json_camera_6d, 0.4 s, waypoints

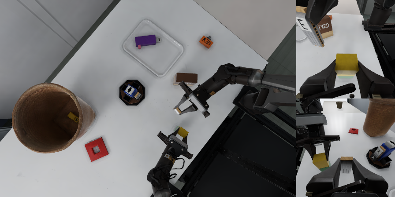R 129 42 769, -68 57 45, -62 -78 6, 26. L 146 149 829, 50 -64 58, 81 59 -4, 40. Camera 938, 0 -7 -100
{"right": {"position": [0.129, 0.042, 0.769], "rotation": [-0.387, 0.239, -0.891, -0.618, -0.784, 0.058], "gripper": 0.026}, "left": {"position": [0.146, 0.149, 0.829], "rotation": [0.315, -0.493, -0.811, 0.809, 0.586, -0.042], "gripper": 0.040}}

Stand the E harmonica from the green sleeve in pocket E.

{"right": {"position": [0.129, 0.042, 0.769], "rotation": [-0.387, 0.240, -0.891, -0.619, -0.784, 0.058], "gripper": 0.000}, "left": {"position": [0.020, 0.168, 0.813], "rotation": [0.100, -0.583, -0.806, 0.984, 0.178, -0.006], "gripper": 0.000}}
